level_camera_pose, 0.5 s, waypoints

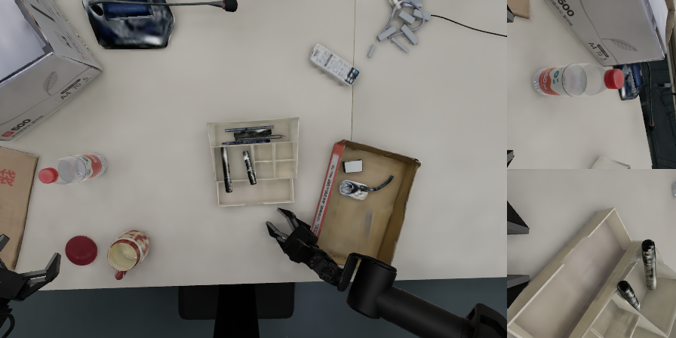R 101 846 -250, -56 69 46, 63 0 77, 42. L -448 676 -239, 29 61 74, 93 1 -37, 107. Camera 877, 4 99 -13, 100 -4 0
R525712188444569546563500577042 L388669190529561574593501463107

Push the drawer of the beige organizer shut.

R525713205444569546564500577042
